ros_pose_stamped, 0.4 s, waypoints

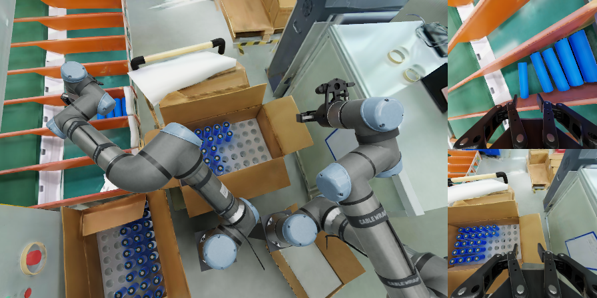R 382 -223 449, 48 -2 -88, -1 -100 2, 50. L 723 644 155, 12 34 -93, -34 -87 -36, 50. Camera 96 220 1083, 32 -18 -93, -23 -97 11
right_pose: {position: {x: 0.3824, y: -0.2229, z: 0.4492}, orientation: {x: 0.969, y: -0.001, z: 0.247, w: 0.011}}
right_gripper: {position: 0.0500}
left_pose: {position: {x: 0.7227, y: 0.6436, z: 0.1545}, orientation: {x: -0.966, y: 0.182, z: -0.028, w: 0.182}}
left_gripper: {position: 0.0497}

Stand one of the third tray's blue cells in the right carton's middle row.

right_pose: {position: {x: 0.3826, y: -0.2229, z: 0.4490}, orientation: {x: 0.969, y: -0.001, z: 0.247, w: 0.011}}
right_gripper: {position: 0.0496}
left_pose: {position: {x: 0.7246, y: 0.6529, z: 0.1406}, orientation: {x: -0.964, y: 0.190, z: -0.024, w: 0.186}}
left_gripper: {position: 0.0496}
